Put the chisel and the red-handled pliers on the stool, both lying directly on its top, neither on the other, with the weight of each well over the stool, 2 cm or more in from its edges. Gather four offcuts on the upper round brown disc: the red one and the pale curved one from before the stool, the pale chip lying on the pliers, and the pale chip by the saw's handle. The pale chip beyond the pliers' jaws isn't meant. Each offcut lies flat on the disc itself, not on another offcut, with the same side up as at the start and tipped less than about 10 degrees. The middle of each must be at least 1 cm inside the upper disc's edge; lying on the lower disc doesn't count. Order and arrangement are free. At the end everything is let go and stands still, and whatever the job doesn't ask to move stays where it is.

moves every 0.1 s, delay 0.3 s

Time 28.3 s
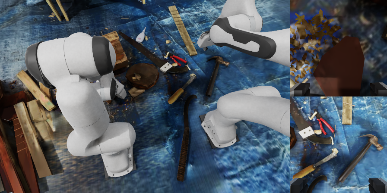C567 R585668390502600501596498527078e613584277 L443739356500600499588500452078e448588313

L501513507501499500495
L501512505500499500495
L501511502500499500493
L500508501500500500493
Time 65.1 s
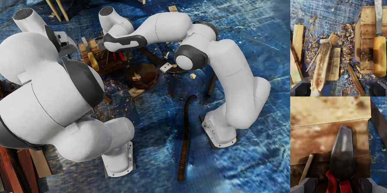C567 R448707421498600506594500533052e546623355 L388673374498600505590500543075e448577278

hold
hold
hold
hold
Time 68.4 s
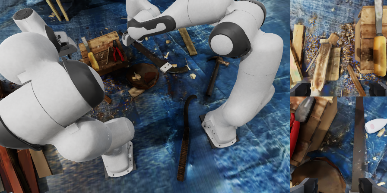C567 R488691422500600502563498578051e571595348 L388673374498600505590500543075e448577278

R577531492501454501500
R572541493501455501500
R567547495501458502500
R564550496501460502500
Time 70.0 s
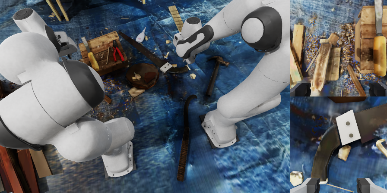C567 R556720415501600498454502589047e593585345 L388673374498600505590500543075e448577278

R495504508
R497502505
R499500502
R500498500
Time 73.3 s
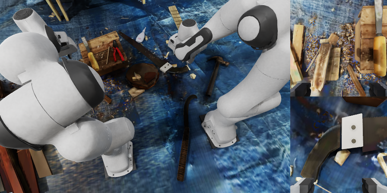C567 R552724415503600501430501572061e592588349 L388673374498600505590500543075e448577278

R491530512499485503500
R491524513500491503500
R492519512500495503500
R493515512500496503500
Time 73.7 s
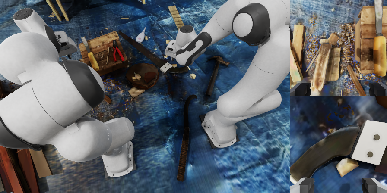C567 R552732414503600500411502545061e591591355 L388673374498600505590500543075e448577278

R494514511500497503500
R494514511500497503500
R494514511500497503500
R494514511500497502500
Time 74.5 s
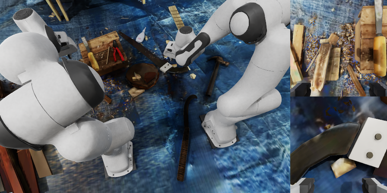C567 R550735416501600501408501540061e591594359 L388673374498600505590500543075e448577278

R498516497
R497513496
R496510496
R496508496
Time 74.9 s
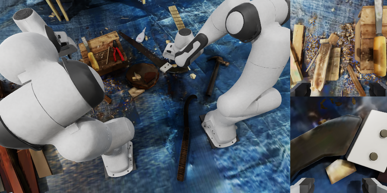C567 R550740416500600500408500539061e590598363 L388673374498600505590500543075e448577278

R496505496
R497504497
R498503498
R499502499
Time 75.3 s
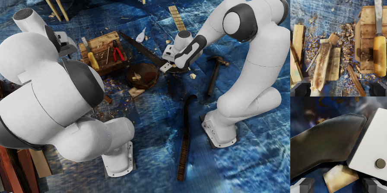C567 R549743415500600500407500537061e589599365 L388673374498600505590500543075e448577278

R499502499
R499502499
R499502499
R499502499
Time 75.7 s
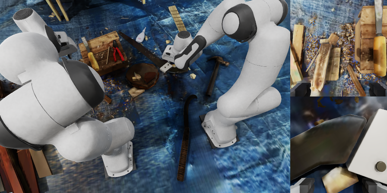C567 R549743415500600500407500537061e588600365 L388673374498600505590500543075e448577278

hold
hold
hold
hold
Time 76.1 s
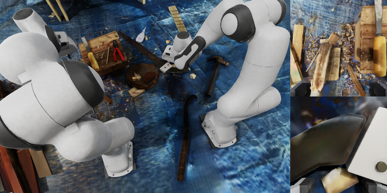C567 R549744415501600500408501539061e587600364 L388673374498600505590500543075e448577278

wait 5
R500500499500500501495
R500500499500500501495
R500500499500500501495
R500500500500500500495
R500499500500500500495
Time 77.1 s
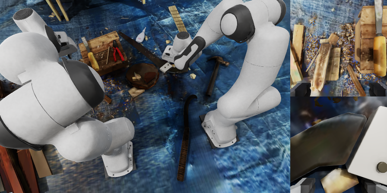C567 R548744415501600500408500539055e587600365 L388673374498600505590500543075e448577278

R500499500500500500495
R500499500500500500495
R500499500500500500495
R500499500500500500507
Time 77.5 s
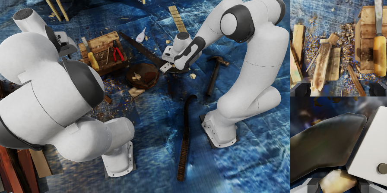C567 R548744415500600500408500539045e587600365 L388673374498600505590500543075e448577278

hold
hold
hold
hold
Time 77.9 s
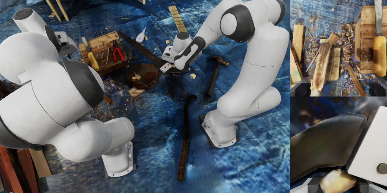C567 R548744415500600500408500539045e587600365 L388673374498600505590500543075e448577278

hold
R503497502
R506495505
R507489506
R509484508
R507466506
R507449503
R494429497499504499500
R482416490498510499500
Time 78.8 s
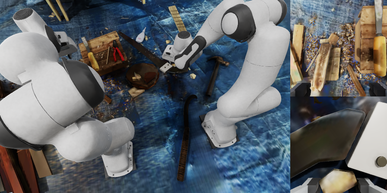C567 R549743416499600501408499540045e589599364 L388673374498600505590500543075e448577278

R458429479497518498500
R440447470497523498500
R425471465496528499500
R416488465495530500500
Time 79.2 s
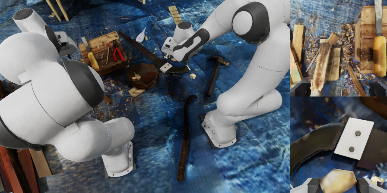C567 R545728419499600500411499546045e592593357 L388673374498600505590500543075e448577278

R421504470494527500500
R427515477494524500500
R448529487494517500500
R468538495494511500500
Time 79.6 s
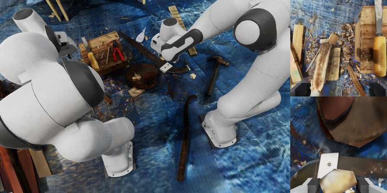C567 R522717409500600501426499567045e586589349 L388673374498600505590500543075e448577278

R486539502495506499500
R495535506497504499500
R498526506
R498518504
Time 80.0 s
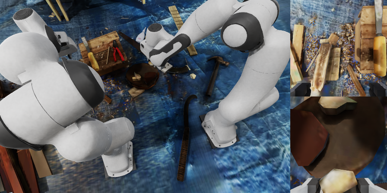C567 R506722403499600497438502578045e578594352 L388673374498600505590500543075e448577278

R497512502
R496508502
R497505502
R497503502
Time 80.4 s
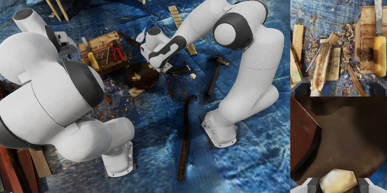C567 R506731404499600494440504580045e575599358 L388673374498600505590500543075e448577278

R498502502
R498502502
R498502502
R498502501
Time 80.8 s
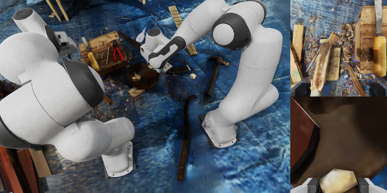C567 R506732404499600494440504580045e574600358 L388673374498600505590500543075e448577278

R498502501
R499501500
R500501501
hold
hold
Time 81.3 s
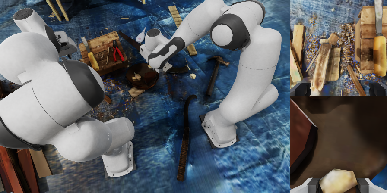C567 R506732404500600495440504580045e574600358 L388673374498600505590500543075e448577278

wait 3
R500499499500499501521
R500499499500499501521
R500499499500499500513
hold
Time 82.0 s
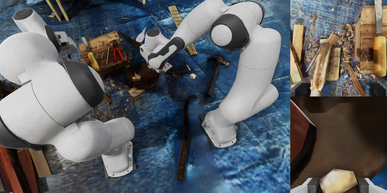C567 R505732404500600495440504580048e573600358 L388673374498600505590500543075e448577278

hold
hold
hold
hold
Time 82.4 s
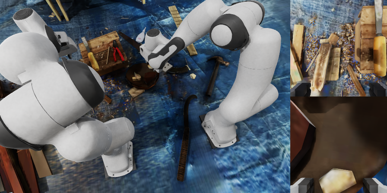C567 R505732405499600495440503580063e574600358 L388673374498600505590500543075e448577278

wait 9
R501490500
R501481500
R507461499500503500500
R513441499500505500500
R541443493501514500500
R567452486501521500500
R590470478502529499500
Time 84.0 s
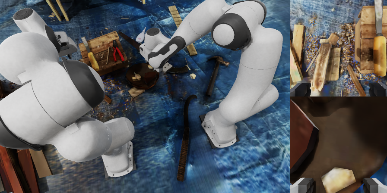C567 R505729405500600495440504580063e576598357 L388673374498600505590500543075e448577278

R601483473502535499500
R601493473504540500496
R599497474504543500500
R596503476505543500500
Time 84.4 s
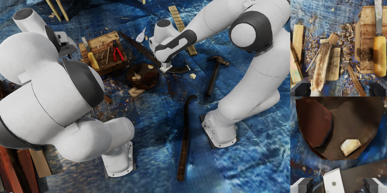C567 R522718404501600494455505589063e584588347 L388673374498600505590500543075e448577278

R593507478505542500500
R584510480505537501500
R576512482504532501500
R558509487504524501500
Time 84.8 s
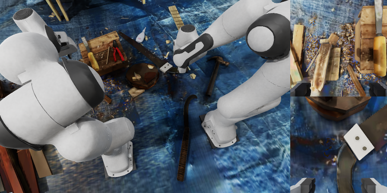C567 R552720398502600496492504600058e592582337 L388673374498600505590500543075e448577278

R543506491504518501500
R523500495504512501500
R510497498503508501500
R503495500503506501500
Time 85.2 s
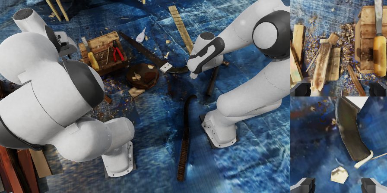C567 R575725393502600497520503598058e597581335 L388673374498600505590500543075e448577278

R501494501503505501500
R501494501503505501500
R501494501503505501500
R501494500503504501500
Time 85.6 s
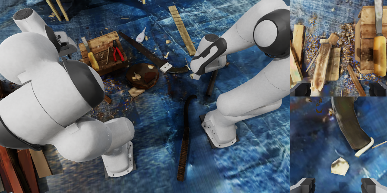C567 R579726392501600497524502597058e598581335 L388673374498600505590500543075e448577278

R501495499502502500500
R501496498
R500497498
R499499499
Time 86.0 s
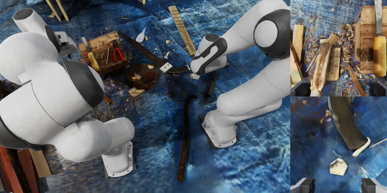C567 R579726393501600499527501596058e598581334 L388673374498600505590500543075e448577278

hold
hold
hold
hold
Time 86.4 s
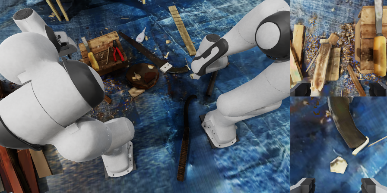C567 R579724392501600500528500596058e598580332 L388673374498600505590500543075e448577278

hold
R500509501
R500516501
R500527501
R499539501
R499541501
R498540501
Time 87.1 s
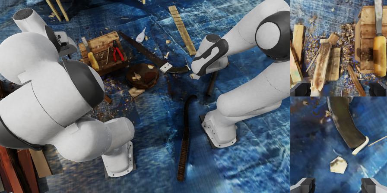C567 R579725392501600501528499596058e598580333 L388673374498600505590500543075e448577278

R497532504
R497525507
R497518509
R497513509
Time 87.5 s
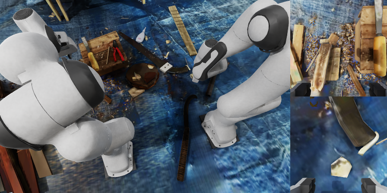C567 R580732391501600501529499596058e597583342 L388673374498600505590500543075e448577278

R497511508
R497510508
R497511507
R497511507
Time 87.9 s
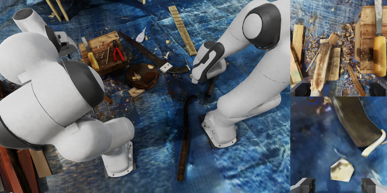C567 R580735391501600500529499596058e596585346 L388673374498600505590500543075e448577278

R498514506
R499516504
R500517502
R500517501
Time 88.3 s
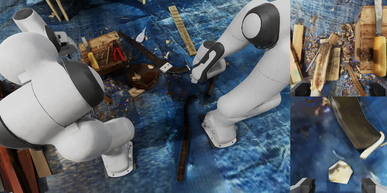C567 R579736392501600501528499596058e596586347 L388673374498600505590500543075e448577278

R499514500
R499512500
R499509501
R499507501
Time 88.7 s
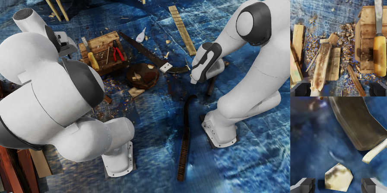C567 R580740392501600500528500596058e594589352 L388673374498600505590500543075e448577278

R499505501
R499503501
hold
hold
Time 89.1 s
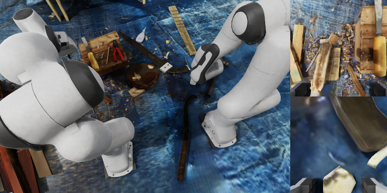C567 R579743392501600500528500596058e593591355 L388673374498600505590500543075e448577278

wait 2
R500500500500500501495
R500500500500500501495
R500500500500500501495
R500500499500500500495
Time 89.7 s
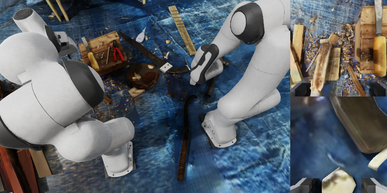C567 R579744393501600500528500596057e592592356 L388673374498600505590500543075e448577278

R500500499500500500495
R500500499500500500495
R500500499500500500495
R500500499500500500495
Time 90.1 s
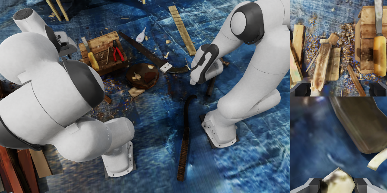C567 R579744393501600500528500596043e592592356 L388673374498600505590500543075e448577278

R500500499500500500495
R500500500500500500495
R500500500500500500507
hold
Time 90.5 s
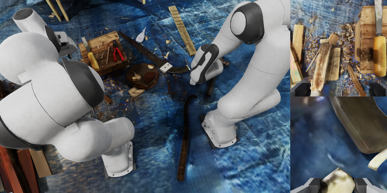C567 R579744393501600500528500596040e592592356 L388673374498600505590500543075e448577278

hold
hold
R500491500
R500482500
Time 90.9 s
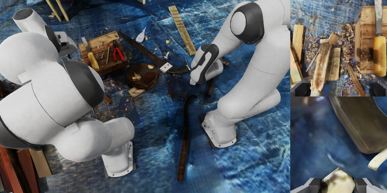C567 R579744393501600500528500596040e593592356 L388673374498600505590500543075e448577278

R499460500
R499439500
R484424501500498500500
R471416500500497499500
R449430495500495499500
R432448493499494499500
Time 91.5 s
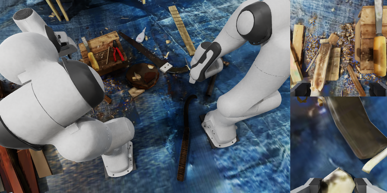C567 R576738394499600499528501596040e595588350 L388673374498600505590500543075e448577278

R421468495498494499500
R414483498497495500500
R412492502496496500500
R411499505495495500500
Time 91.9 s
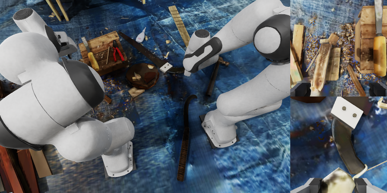C567 R561719395500600501523499597040e595580332 L388673374498600505590500543075e448577278

R411504508494495500500
R410507509494495500500
R410509509494495499500
R409510509495495499500
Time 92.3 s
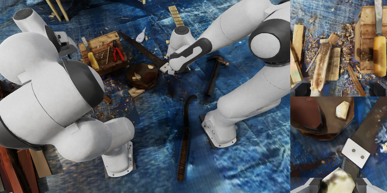C567 R534715395499600501518499598040e590582334 L388673374498600505590500543075e448577278

R416515508496495498500
R424519507496496498500
R447526506497497498500
R466531506498498497500
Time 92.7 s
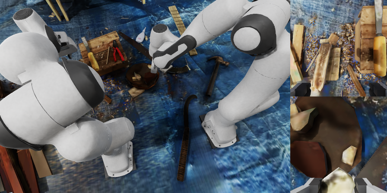C567 R508716397497600498513503599040e581589346 L388673374498600505590500543075e448577278

R484529505499499497500
R493524504
R495515502
R495508501
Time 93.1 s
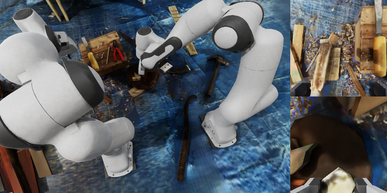C567 R492725398497600495511505599040e572599355 L388673374498600505590500543075e448577278

R494503500
R494501500
R494498500
R494498500
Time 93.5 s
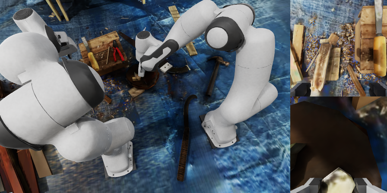C567 R492732399498600494511506599040e569603359 L388673374498600505590500543075e448577278

R494498500
R494498500
R494498500
R494498500
R495498500500499499521
R497498499500499499521
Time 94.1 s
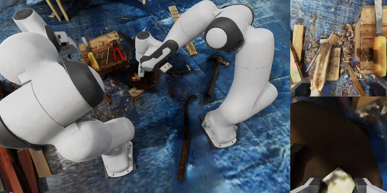C567 R492732399499600494511506599040e569603359 L388673374498600505590500543075e448577278

R500498500500500499512
R502498500
R503499500
R502498500
